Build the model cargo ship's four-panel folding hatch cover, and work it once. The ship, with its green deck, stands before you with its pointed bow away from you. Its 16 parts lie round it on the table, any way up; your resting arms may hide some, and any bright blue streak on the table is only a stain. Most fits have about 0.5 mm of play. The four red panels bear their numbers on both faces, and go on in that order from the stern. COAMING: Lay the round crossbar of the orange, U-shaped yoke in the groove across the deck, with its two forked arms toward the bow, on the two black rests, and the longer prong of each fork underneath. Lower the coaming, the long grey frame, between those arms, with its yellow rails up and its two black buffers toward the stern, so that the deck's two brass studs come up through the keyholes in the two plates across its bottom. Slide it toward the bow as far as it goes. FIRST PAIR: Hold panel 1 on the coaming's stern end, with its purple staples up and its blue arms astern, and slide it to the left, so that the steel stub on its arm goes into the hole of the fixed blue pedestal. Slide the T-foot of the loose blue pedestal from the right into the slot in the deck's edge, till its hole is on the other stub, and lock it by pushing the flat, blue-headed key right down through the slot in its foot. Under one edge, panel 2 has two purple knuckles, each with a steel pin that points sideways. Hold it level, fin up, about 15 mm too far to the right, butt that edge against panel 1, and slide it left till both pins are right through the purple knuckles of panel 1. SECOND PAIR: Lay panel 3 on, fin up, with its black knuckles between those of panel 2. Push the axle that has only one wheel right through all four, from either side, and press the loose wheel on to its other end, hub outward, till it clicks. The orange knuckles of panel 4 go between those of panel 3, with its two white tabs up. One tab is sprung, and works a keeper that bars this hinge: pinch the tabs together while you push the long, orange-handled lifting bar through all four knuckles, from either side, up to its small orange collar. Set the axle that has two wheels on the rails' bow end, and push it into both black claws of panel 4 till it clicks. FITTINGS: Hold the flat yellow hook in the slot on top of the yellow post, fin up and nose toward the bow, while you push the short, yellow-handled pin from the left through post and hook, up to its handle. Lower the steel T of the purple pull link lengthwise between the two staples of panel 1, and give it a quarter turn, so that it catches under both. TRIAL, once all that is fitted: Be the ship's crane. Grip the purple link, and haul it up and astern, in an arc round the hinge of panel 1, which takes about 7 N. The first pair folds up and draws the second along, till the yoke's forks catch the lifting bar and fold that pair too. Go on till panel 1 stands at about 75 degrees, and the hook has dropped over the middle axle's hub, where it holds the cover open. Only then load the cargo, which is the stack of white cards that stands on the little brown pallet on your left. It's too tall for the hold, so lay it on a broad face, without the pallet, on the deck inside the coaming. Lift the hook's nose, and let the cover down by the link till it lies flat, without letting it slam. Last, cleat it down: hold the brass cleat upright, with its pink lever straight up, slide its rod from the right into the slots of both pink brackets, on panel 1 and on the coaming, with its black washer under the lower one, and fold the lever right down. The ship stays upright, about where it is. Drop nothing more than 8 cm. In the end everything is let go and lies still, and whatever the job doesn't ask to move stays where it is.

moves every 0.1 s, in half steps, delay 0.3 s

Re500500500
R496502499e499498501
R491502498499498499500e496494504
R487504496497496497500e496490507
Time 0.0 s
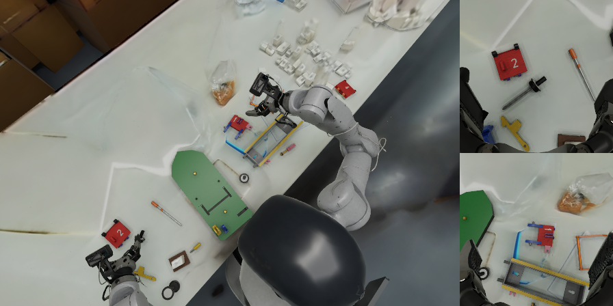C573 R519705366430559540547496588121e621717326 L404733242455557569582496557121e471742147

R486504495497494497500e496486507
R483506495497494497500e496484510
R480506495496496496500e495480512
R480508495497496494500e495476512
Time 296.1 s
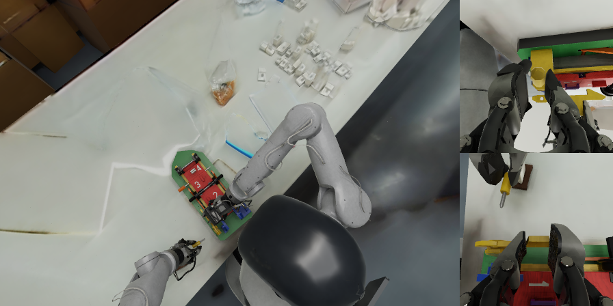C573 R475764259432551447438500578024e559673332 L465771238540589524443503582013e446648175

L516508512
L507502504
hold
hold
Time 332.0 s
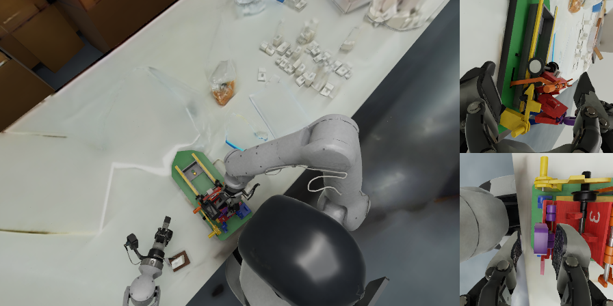C573 R497748267480583448438531572035e559632297 L438751261509549587518413547079e445675142

L500504497e494450554
L500504497e496454558
L500504497e498456561
L500504497e500460562
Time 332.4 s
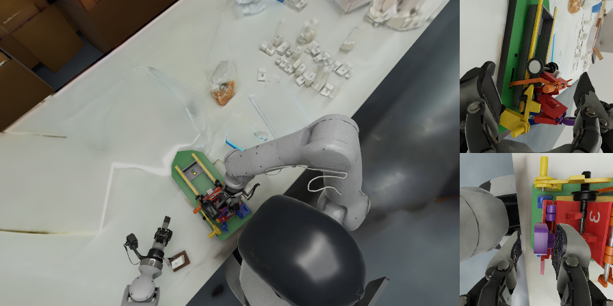C573 R497748267480583448438531572035e559632297 L438750261509549587518413547079e443664151

L500506497e503464565
L500506497e504468566
L501506496e506470568
L498506496e509474570
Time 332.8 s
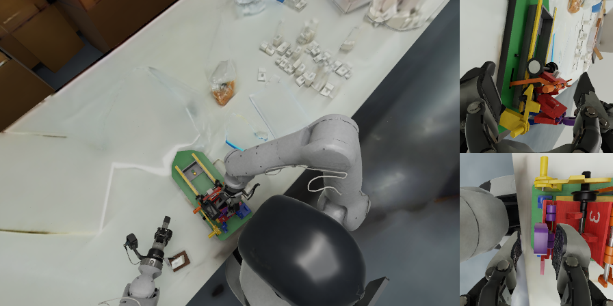C573 R497748267480583448438531572035e559632297 L438750261509548587518413546079e443655164

L501508496e508482556
L501508496
L500504497
hold
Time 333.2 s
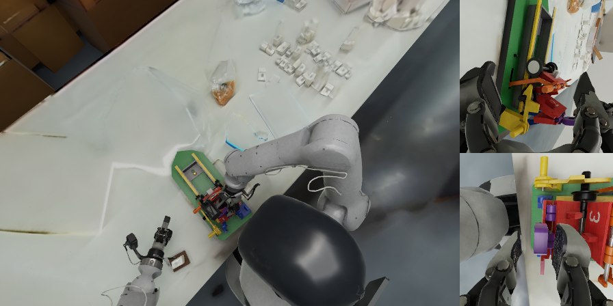C573 R497748267480583448438531572035e559632297 L438750261509549587518413546079e445649176

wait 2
L504502484498500509500
L507504471497500519500
L512508454496502531500e510488463
L514512440496504540500e507492444
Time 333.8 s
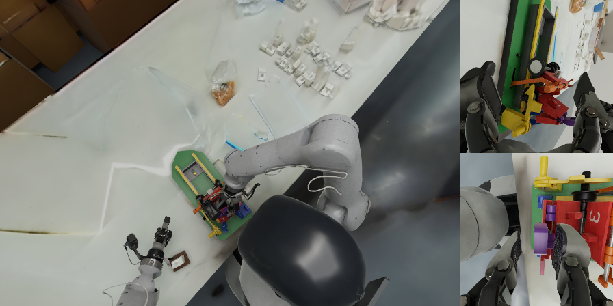C573 R497748267480583448438531572035e559632297 L438751260508550586520414548079e445648178

L517514431498502544500
L519524426494502548500
L522534420494502551500
L523540418495502553500
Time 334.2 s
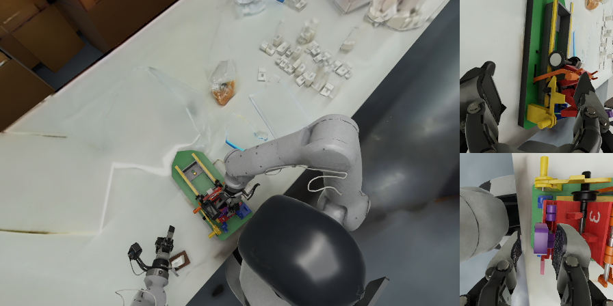C573 R497748267480583448438531572035e559632297 L440753250497553585542424549079e447647173

L527550414494502551500
L529556412494502551500
L526562415494502548500
L526566418492500544500
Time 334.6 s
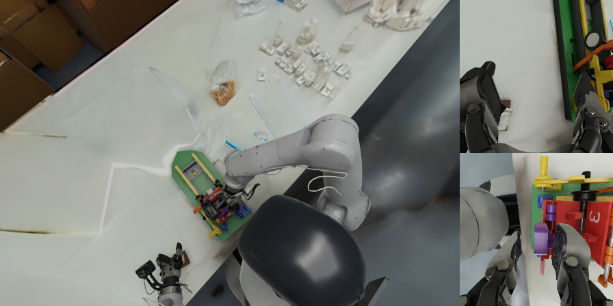C573 R497748267480583448438531572035e559632297 L444760234477551583570450551079e444652166

L521562430495500538500
L519558441496500531500e521596406
L512544457497500524500e530568417
L504530469499498516500
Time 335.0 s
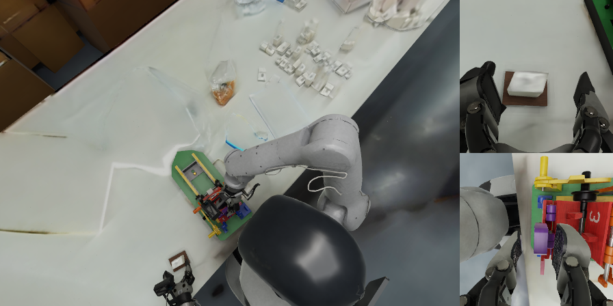C573 R497748267480583448438531572035e559632297 L449772218461543581584481550079e440671156

L501516484499498507500
L500506494
hold
hold
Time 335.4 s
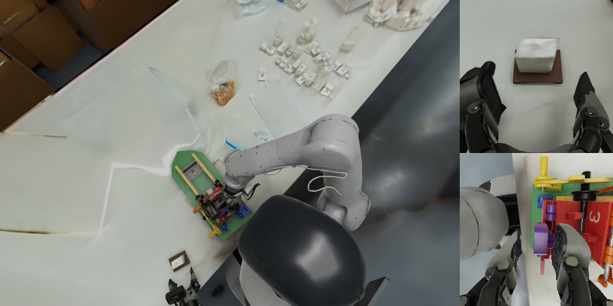C573 R497748267480583448438531572035e559632297 L451780210455538581586495550079e443684142

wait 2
L493508510
L488516519
L484520523
L484520526501502501500
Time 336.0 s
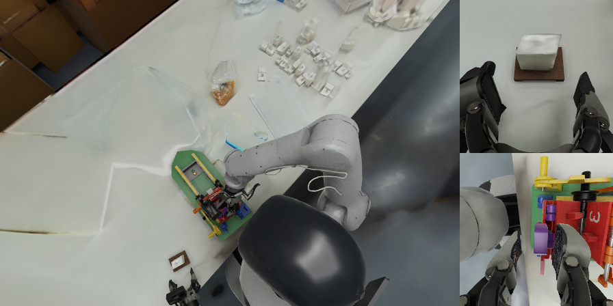C573 R497748267480583448438531572035e559632297 L451781210454538580586496551079e444685142

L486518525
L487516523
L490512520
L491510519
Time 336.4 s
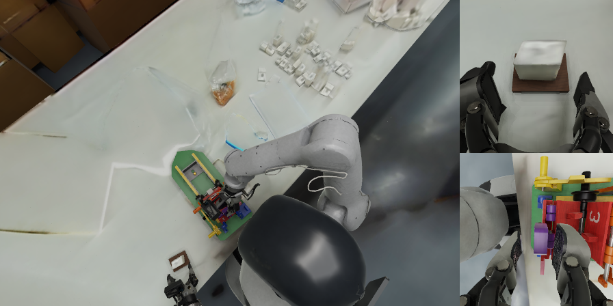C573 R497748267480583448438531572035e559632297 L448784215454537581586496550079e444689142

L496506510
hold
hold
hold
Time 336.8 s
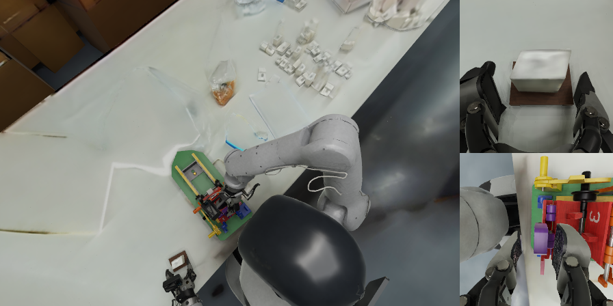C573 R497748267480583448438531572035e559632297 L446786219455537581586496550079e442691144

L500500500500500500460
L500500500500500500460
L500500500500500500460
L500500500500500500460
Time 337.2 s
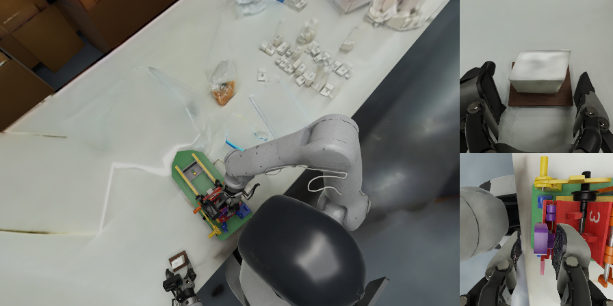C573 R497748267480583448438531572035e559632297 L446787219455537581586496550074e442691145

L500500500500500500460
L500500500500500500460
hold
hold
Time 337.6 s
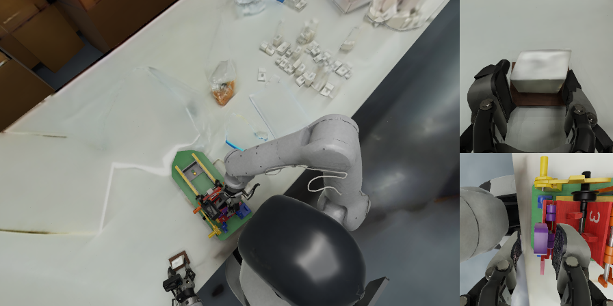C573 R497748267480583448438531572035e559632297 L446787219455537581586496550054e442691144

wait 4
L500488500
L500474500
L495458506
L491452513
L491460516
L491472516
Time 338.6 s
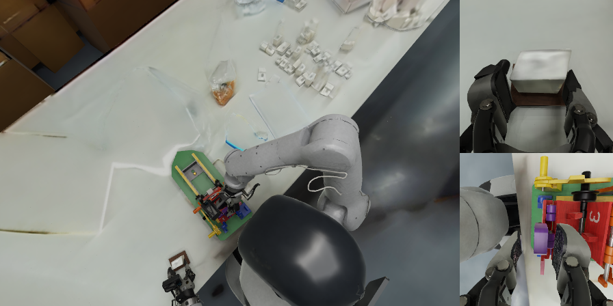C573 R497748267480583448438531572035e559632297 L446784219455538581587496550054e443688143

L495486509
L499494504
hold
hold
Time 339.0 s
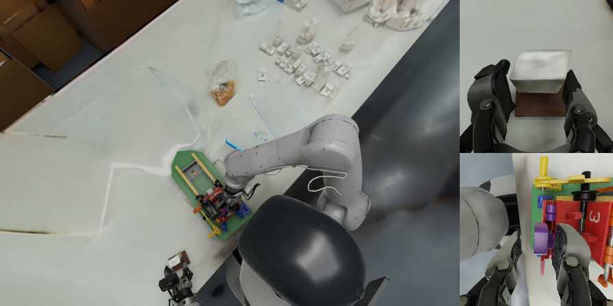C573 R497748267480583448438531572035e559632297 L444777222455537581586496550054e444682142

L482498502499496501490
L462496503497490503490
L422492508493482507490
L394490509492476509490
L378484515493472510490
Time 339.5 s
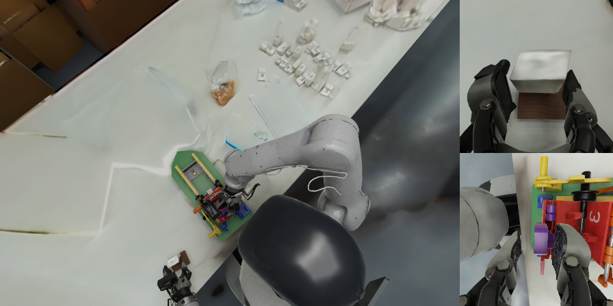C573 R497748267480583448438531572035e559632297 L442777222453538579585497552054e443681143

L371482517492468512490
L368480526496464510490
L371484531500460506490
L382484543503456500490
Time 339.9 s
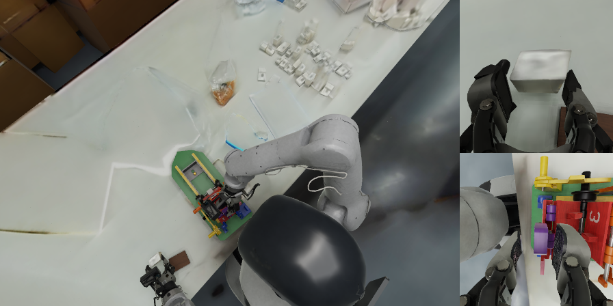C573 R497748267480583448438531572035e559632297 L420777223437541566574506567054e443680143

L393484554505452494490
L424484566509452487490
L448484569512456484490e474508588
L478484572516460479490e480500584
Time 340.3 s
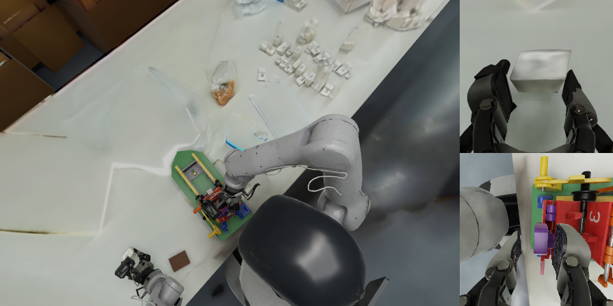C573 R497748267480583448438531572035e559632297 L393774229419541542548508587053e440683151

L490482573516460477490
L515484579517462470490
L532486581520464467490
L555486585519466461490e501472582
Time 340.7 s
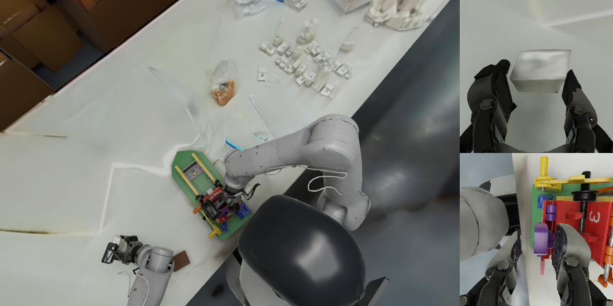C573 R497748267480583448438531572035e559632297 L383772240416551517517495598053e435684167

L569486590519466458490e505458589
L579476594518472460490
L588480591518474457490
L596486588516476455490e516468566
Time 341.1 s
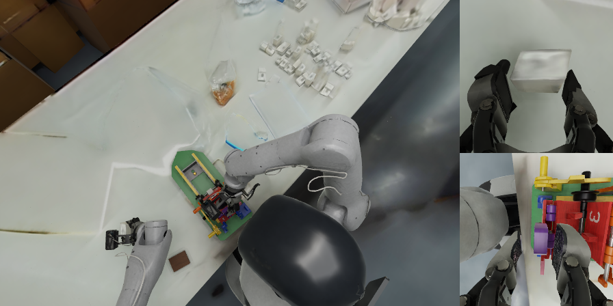C573 R497748267480583448438531572035e559632297 L391772255431573503485483597053e434683181

L600486586516480455490e520464564
L600484580515482457490
L600486578515482457490
L604490579514486456490
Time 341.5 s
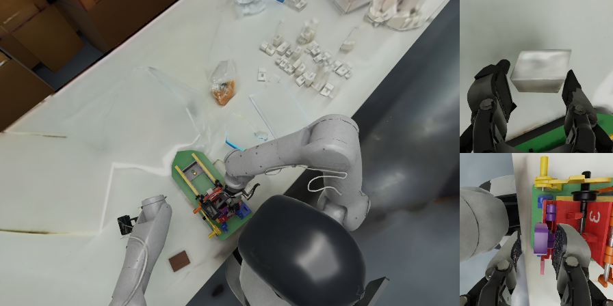C573 R497748267480583448438531572035e559632297 L411770272459591502460481590053e436678195

L607492576512488454490e518500546
L609494573512488454490e517504543
L604492570512488457490
L599496566512488457490
